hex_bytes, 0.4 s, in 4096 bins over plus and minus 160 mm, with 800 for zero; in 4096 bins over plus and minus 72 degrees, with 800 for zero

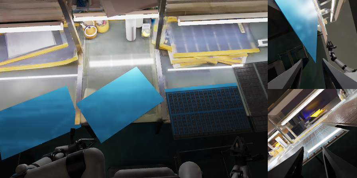R 563 1190 269, 10 -16 98, 78 62 3, 39. L -222 1215 265, 89 17 42, 30 -92 -26, 39. Camera 1224, 0 90 43, 100 0 0

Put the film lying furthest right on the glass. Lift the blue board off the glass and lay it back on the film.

94DC169C46AE8CCBB38DC8DF7EA8F07B19D56728ED
